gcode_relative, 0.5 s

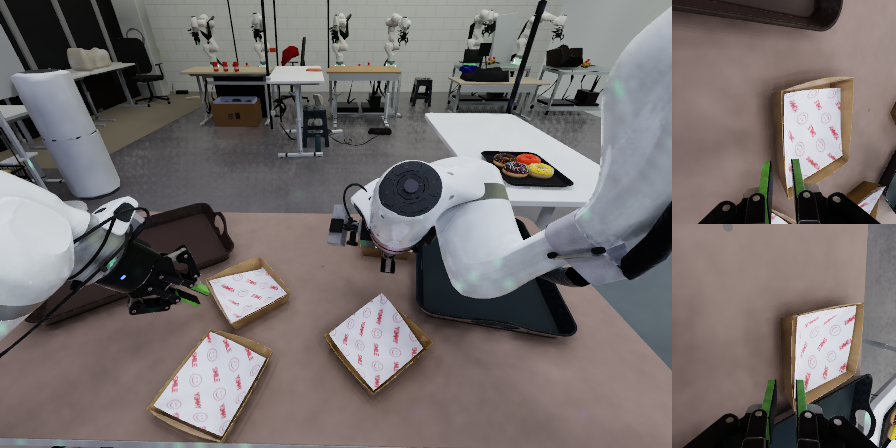R 536 -144 70, 63 -10 -77, 76 -13 64, 21. L 396 228 71, 34 -44 -83, 51 -66 56, 22. Camera 12 -30 493, 82 0 -57, 0 -100 0

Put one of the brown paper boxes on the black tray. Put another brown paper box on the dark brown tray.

T1 G91 G1 X13.8 Y-4.9 Z-13.8 A0.0 B0.0 C0.0 S21.7
T2 G91 G1 X5.4 Y-7.4 Z-18.2 A0.1 B0.0 C-0.4 S22.1
